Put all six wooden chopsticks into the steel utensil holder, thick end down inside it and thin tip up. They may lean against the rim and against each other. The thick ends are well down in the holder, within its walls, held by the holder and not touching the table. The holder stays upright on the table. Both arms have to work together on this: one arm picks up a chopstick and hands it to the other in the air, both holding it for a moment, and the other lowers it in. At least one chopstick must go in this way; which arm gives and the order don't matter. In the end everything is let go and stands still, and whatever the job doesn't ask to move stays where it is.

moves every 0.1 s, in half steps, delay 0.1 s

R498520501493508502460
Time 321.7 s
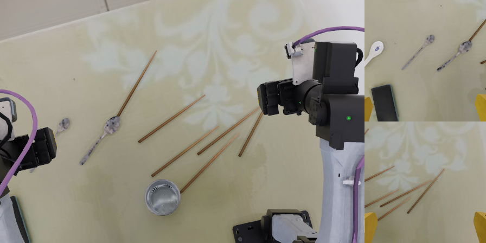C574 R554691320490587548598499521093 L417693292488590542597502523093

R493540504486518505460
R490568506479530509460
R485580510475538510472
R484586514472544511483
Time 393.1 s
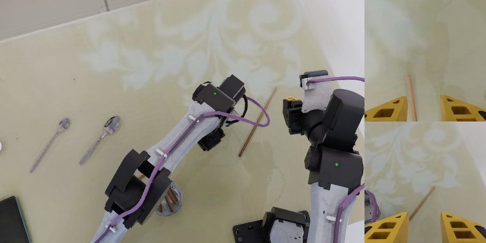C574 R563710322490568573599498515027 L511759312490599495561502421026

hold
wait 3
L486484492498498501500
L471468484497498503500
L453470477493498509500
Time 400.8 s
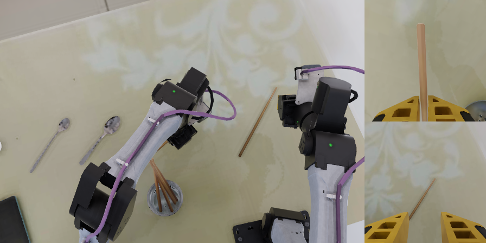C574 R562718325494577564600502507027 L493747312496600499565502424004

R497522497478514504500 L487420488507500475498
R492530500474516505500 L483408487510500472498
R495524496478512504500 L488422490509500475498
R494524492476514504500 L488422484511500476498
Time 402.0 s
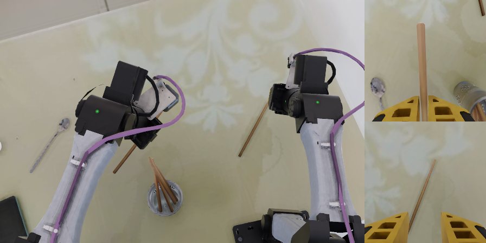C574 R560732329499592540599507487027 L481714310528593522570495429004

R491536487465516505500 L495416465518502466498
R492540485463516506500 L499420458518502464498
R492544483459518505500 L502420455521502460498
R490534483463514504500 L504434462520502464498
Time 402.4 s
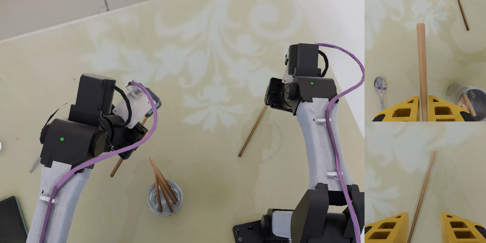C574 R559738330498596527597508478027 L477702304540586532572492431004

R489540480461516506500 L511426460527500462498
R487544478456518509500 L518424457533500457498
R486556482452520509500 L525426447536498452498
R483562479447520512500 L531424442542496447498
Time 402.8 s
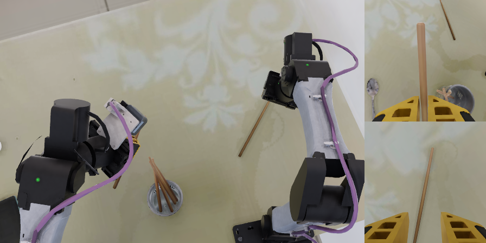C574 R559745333498599514595507469027 L475695295551575541572488432004

R483540470458516511500 L530436467532498459498
R484530469462514510500 L536446475529498462498
R484522469464514511500 L538454483527498464498
R485526471462514510500 L538466475524498465498
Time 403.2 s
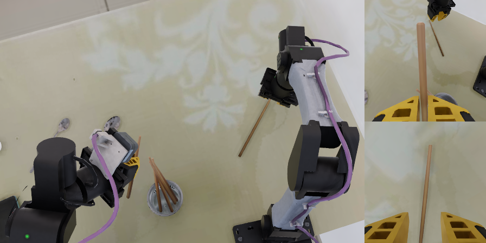C574 R558752335495600500592504461027 L477691286561560552572485433004

R486528467462512510500 L536454475527500468498
R487522463464510509500 L533450486526500472498
R487512463468508510500 L531458494521498477498
R489508464471508508500 L525464499518496480498
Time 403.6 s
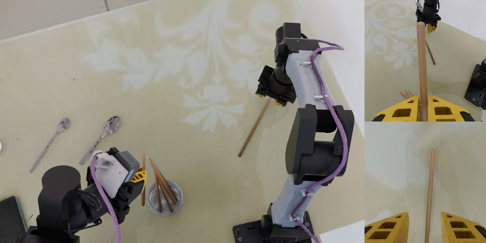C574 R557757336492599491590503457027 L481691280567550556571481432004

R490506462473506509500 L520464501517496484498
R490506460471506507500 L516464502519494484498
R492508462471506507500 L516464500519494484498
R492508462471506507500 L515466500519496484498
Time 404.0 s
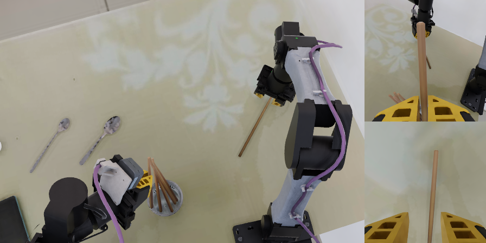C574 R556759337491599488589503455027 L484692277568545557570480432004

R492504461473506507500 L511462505516496486498
R493500459476506506500 L508460510516496488498
R493496459478504506500 L508458510515498490498
R494496461478504506500 L508460508515498492498
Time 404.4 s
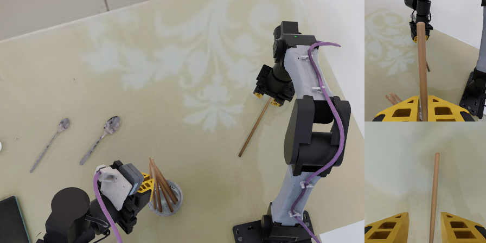C574 R556760337490599486589503454027 L484691276569542559571480432004

R494496461478504506500 L509464507513500491498
R496496463480504505500 L509464507513500491498
R497496466482502503500 L504466507513500491498
R497496472485500502500 L505472505510500494498
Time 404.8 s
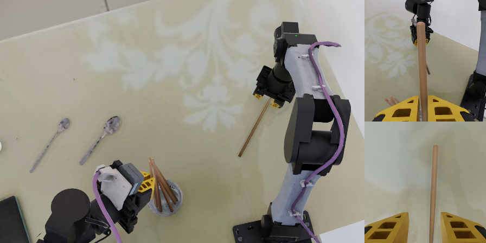C574 R555760334488597481588502453027 L485689277569539561571480432004

R499496481489500501500 L503480503507500496498
R499498487 L502486501
R500498494 L500490500
L498494499
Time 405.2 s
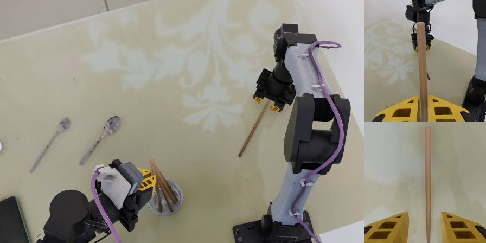C574 R555759332487596477588500453027 L485688278570536562570481432004

L498496499
L499496498
L499496498
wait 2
R503506505502500499500
R504510507504502499500
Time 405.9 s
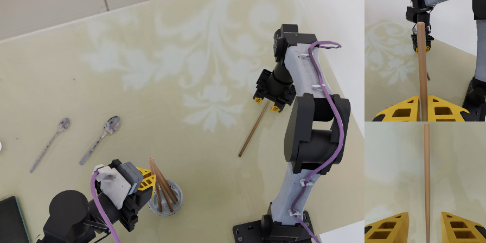C574 R555759332487596476588500453027 L485687278570536562570481432004

R504510507
R504516507
R502522507
R502524507
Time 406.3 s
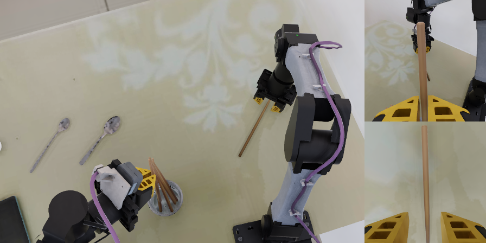C574 R556759332487596477588500452027 L485687278570536562571481432004

R501528504
R501532504
R501530504
R501530504
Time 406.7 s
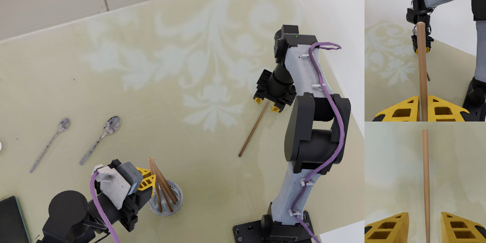C574 R556761332487596477588501452027 L485687278570536562571481432004

R501530504
R501532504
R501532504
R501532504
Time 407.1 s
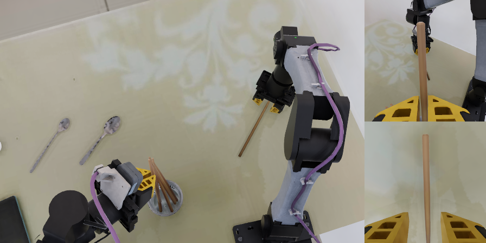C574 R556763332487597477588501452027 L485687278570536562571481432004

R501532502
R501532502
R501532502
R501532504
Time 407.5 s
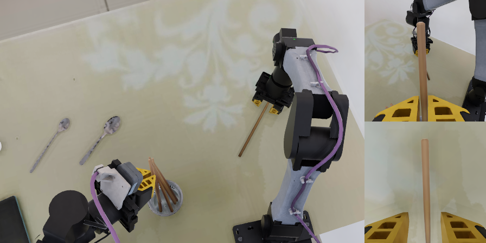C574 R556765332487596477588501452027 L485687278570536562571481432004

R501530504
R500500500500500500500
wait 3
R500502500500500500472
R500502500500500500472
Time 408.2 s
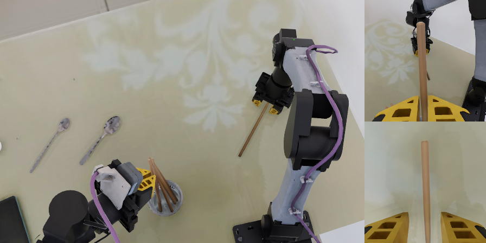C574 R556765332487596477588501452010 L485687278570536562571481432004

R500502500500500500490
hold
hold
hold
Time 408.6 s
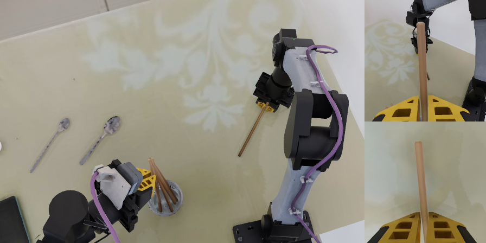C574 R556765332487596477588501452003 L485687278570536562571481432004

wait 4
L500530500
L501560498
L502570501
L503584503
L504580507
L504594507
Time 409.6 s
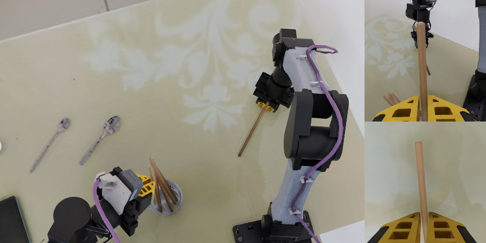C574 R556765332487596477588501452003 L485697276570537562571481432004

L505596505
L505590505
L504574507507500498498
L504560507507500498498
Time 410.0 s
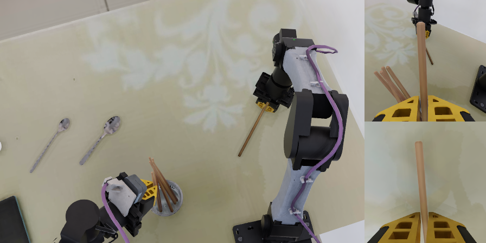C574 R556765332487596477588501452003 L484712275569538561571480432004

L504550507507500496498
L504540507505500497498
L505534505
L505520505503500497522
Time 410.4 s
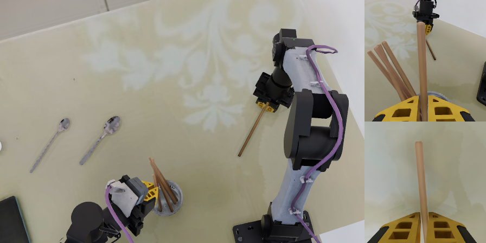C574 R556765332487596477588501452003 L485719276569537562571481432004

L503516505503500497522
L501514504501500498515
L501516502
L501518502
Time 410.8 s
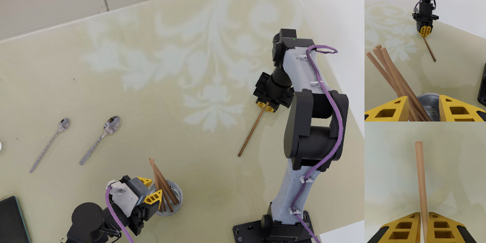C574 R556765332487596477588501452003 L485719276570535562570482431024

L501518502
R500486500 L489510493
R500472500 L478498482
R489446493507494504497 L479494480
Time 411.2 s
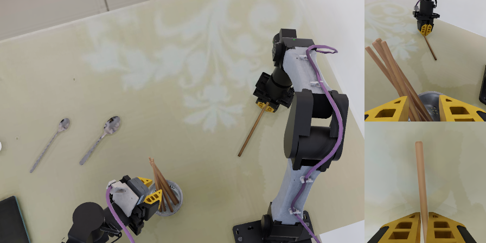C574 R556765332487596477588501452003 L484721276569535563571481432024

R480420484514486508497 L486500475493502502500
R479422486514486508497 L500504479491506504500
R471406476520482510497 L497500482491504504500
R461406468522478512497 L491490489495502503500
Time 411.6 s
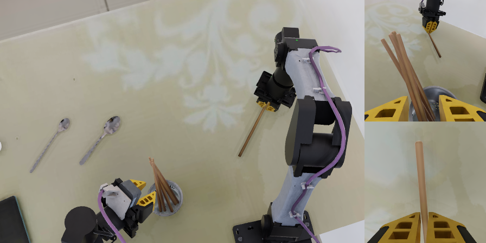C574 R555760332485597482588505453003 L481721275568535564573480434024

R452402458522474512497 L486484490495500503500
R445398460525472513497 L483480495495500503500
R441400459525470515497 L483482495495500505500
R442404453525470515497 L480484497495500505500
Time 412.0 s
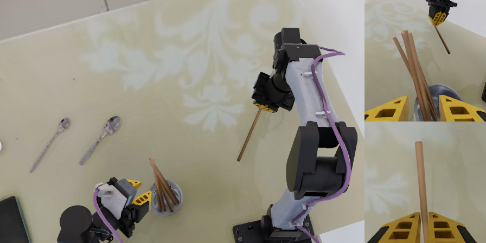C574 R549748327482598491592514463003 L478720275565537567576479438024

R441408451525470515497 L480488497492502506500
R440410448525472513497 L480490499492502506500
R439412450525472513497 L480488499492502506500
R440416448527472514497 L479488500492502506500
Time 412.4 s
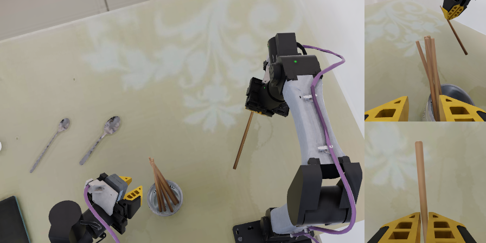C574 R541736322477597501594523476003 L473718277560540569579480443024

R440420448527472514497 L477486502492502506500
R442424447527472514497 L479486502492502506500
R440424448529472514497 L479486502493502504500
R440424448529472514497 L479486502493500504500
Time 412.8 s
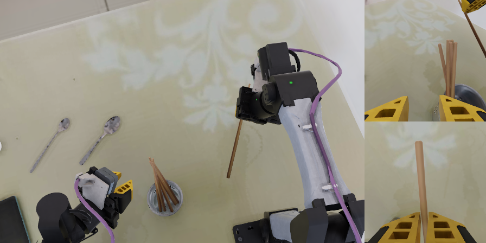C574 R533725315471595510595530490003 L467717280555544571583481448024

R443430451527474514497 L478486504493500504500
R441430451529474514497 L478484506493500504500
R442430449531474515497 L475484508490498506500
R446434454531478515497 L478484506493498504500
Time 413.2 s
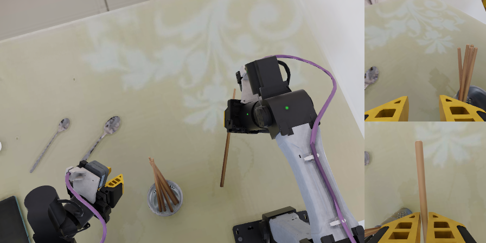C574 R525717308465592517594535507003 L462716283550547573586482453024

R446434454533478517497 L475484508493498504500
R444434455534478518497 L470486510492496506500
R449440465533482515497 L477486508493496504500
R446434471539482517497 L475486510492496506500
